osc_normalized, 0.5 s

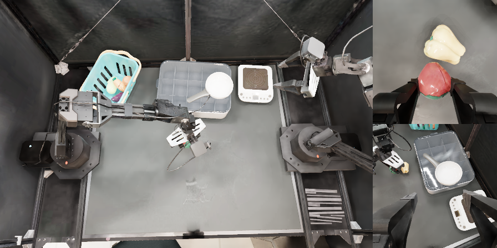R 138 -270 371, 27 74 -62, 95 -32 3, 71. L 26 13 54, -15 -6 -99, 50 -86 -2, 47. Camera -271 22 1069, 35 -1 -94, -3 -100 0

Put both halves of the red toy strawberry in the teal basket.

[0.000, 0.000, 0.000, 0.000, 0.000, 0.000, -1.00, 0.226, 0.291, 0.525, 0.035, -0.042, 0.132, -0.19]
